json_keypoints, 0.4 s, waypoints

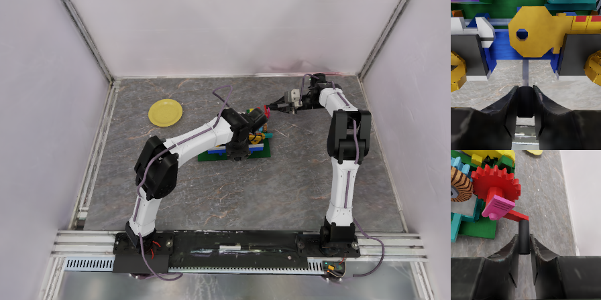R 507 -150 97, 6 97 -23, 87 6 49, 16. L 287 -6 94, 29 2 -96, 7 -100 0, 20. Camera -160 0 962, 48 4 -88, 2 -100 -3
{"right": {"points": [499.4, -266.2, 124.9, 491.6, -150.7, 88.5, 522.5, -148.6, 106.0]}, "left": {"points": [251.8, -9.2, 208.9, 288.1, -26.1, 94.0, 285.3, 13.4, 94.2]}}

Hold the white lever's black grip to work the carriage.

{"right": {"points": [499.2, -266.3, 128.9, 497.9, -150.3, 96.6, 515.1, -149.1, 106.6]}, "left": {"points": [248.7, -10.6, 208.6, 288.9, -19.7, 95.4, 287.3, 0.2, 95.0]}}
